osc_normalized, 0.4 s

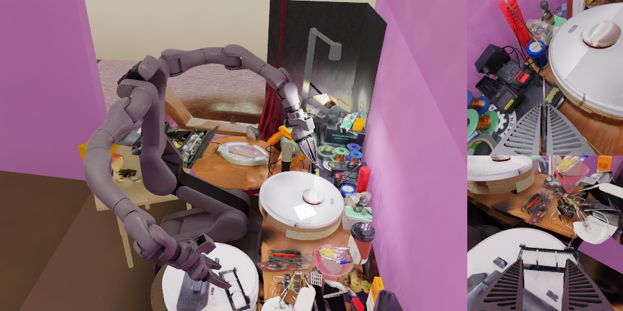R 375 -639 243, 56 31 -77, 48 -88 0, 77. L 711 16 296, 41 -32 -85, -81 -55 -19, 8. Camera 505 -1552 1370, -8 82 -56, 99 10 0

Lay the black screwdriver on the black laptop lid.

[-0.004, 0.000, -0.002, 0.000, 0.000, 0.000, -0.30, 0.135, 0.050, -0.354, 0.007, -0.006, -0.013, 1.00]
